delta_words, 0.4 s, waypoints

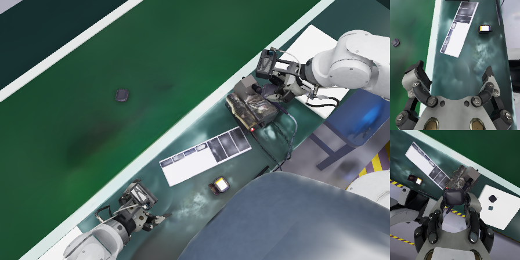R 212 763 390, -46 87 15, 34 1 94, 47. L -119 910 123, 50 57 65, 72 15 -68, 121. Camera 1017, 0 94 34, 100 0 0

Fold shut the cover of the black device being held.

R right 40 down 9 away 46 tipaway 1 cw 11 close 10 L right 0 tipaway 0 close 1
